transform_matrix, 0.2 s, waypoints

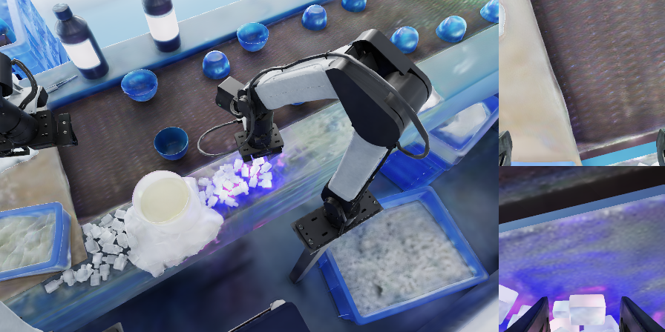R 222 -227 14, -1 -1 -100, -22 -98 1, 47. L 413 183 139, 23 -7 -97, -29 -96 0, 97. Camera -121 -4 712, 42 -24 -87, -50 -87 0
right matrix: 0.975 -0.221 -0.014 0.222 -0.221 -0.975 -0.006 -0.227 -0.013 0.009 -1.000 0.014; gripper: 0.047
left matrix: 0.928 -0.291 0.234 0.413 -0.283 -0.957 -0.071 0.183 0.244 -0.001 -0.970 0.139; gripper: 0.097

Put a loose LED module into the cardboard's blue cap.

right matrix: 0.976 -0.216 -0.010 0.222 -0.216 -0.976 -0.004 -0.227 -0.009 0.006 -1.000 0.015; gripper: 0.023
left matrix: 0.928 -0.290 0.235 0.413 -0.281 -0.957 -0.071 0.183 0.245 0.000 -0.969 0.140; gripper: 0.098
